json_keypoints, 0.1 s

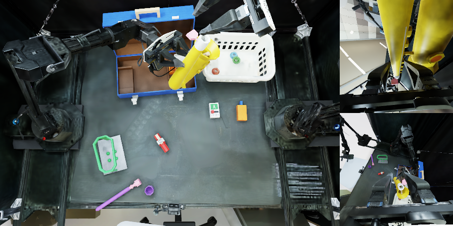R 119 -60 514, -15 78 -60, 95 27 12, 32. L 150 -45 292, -64 -76 14, 69 -65 -32, 39. Camera -136 -5 860, 22 2 -98, -1 -100 -2
{"right": {"points": [136.8, -154.3, 586.0, 93.8, -67.3, 510.6, 143.8, -53.0, 516.8]}, "left": {"points": [227.2, 45.7, 275.5, 170.7, -64.0, 282.7, 129.9, -25.9, 301.8]}}

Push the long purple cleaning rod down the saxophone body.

{"right": {"points": [129.8, -137.2, 583.7, 84.0, -46.1, 515.1, 136.1, -37.0, 512.8]}, "left": {"points": [227.0, 45.7, 275.4, 166.7, -60.4, 284.5, 133.6, -29.5, 299.9]}}
